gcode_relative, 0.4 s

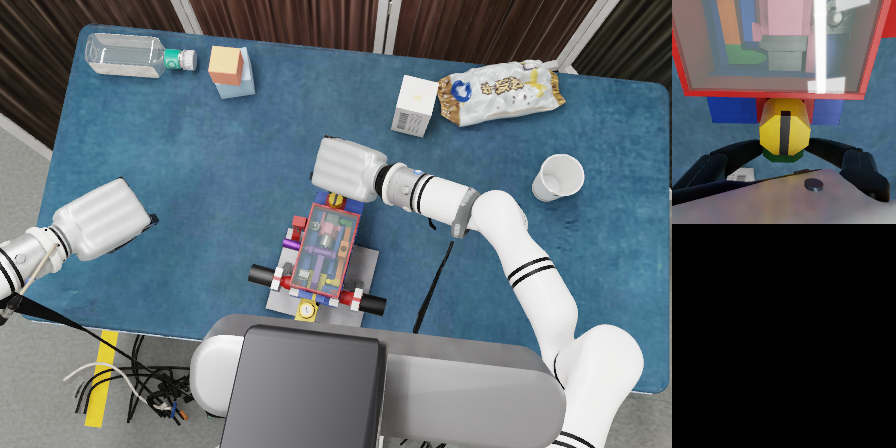R 486 7 122, 13 -2 -99, 11 99 -1, 31, tips -10 73 129, -9 127 135, -15 88 81, -33 87 76, -52 92 73. L 336 303 201, 1 0 -100, 72 -70 1, 0, tips -8 90 130, -5 112 139, 6 89 89, 23 90 84, 42 97 82. Camera 197 -20 1105, 21 3 -98, 13 -99 0

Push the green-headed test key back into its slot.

T1 G91 G1 X-1.2 Y0.3 Z-0.3 A0.5 B-0.2 C0.0 S52.0
T1 M100 (thumb) 0.1 -5.4 1.0
T1 M100 (index) -0.2 5.6 1.3
